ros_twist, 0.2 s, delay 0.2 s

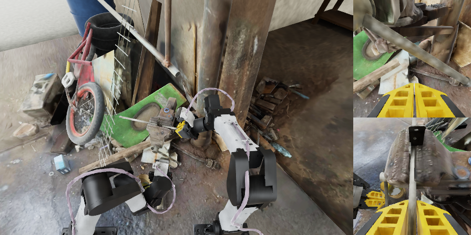R 366 -93 582, 19 80 -57, 97 -25 -2, 8. L 284 -28 421, 94 -19 -30, -20 -98 -1, 0. Camera -71 -66 1204, 63 -3 -77, -2 -100 1

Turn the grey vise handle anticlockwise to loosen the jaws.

right_twist: {linear: {x: 0.000, y: 0.000, z: 0.000}, angular: {x: -0.02, y: 0.01, z: 0.00}}
right_gripper: {position: 0.000}
left_twist: {linear: {x: 0.003, y: -0.081, z: 0.063}, angular: {x: -0.02, y: -0.10, z: -0.14}}
left_gripper: {position: 0.000}
